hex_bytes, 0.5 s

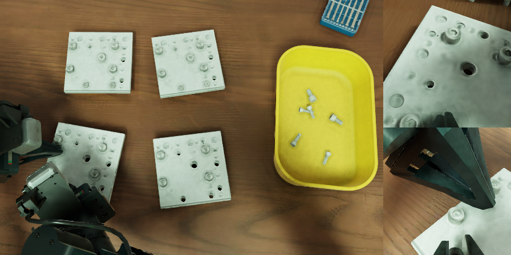R -192 645 110, -52 52 68, 80 2 61, 8. L -212 664 168, 79 60 9, 16 -7 -98, 0. Camera 712, 2 95 30, 100 -2 0

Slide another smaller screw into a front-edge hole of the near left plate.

8097FE7ED7FF7F27FFFAB8008008008017F0800FFF
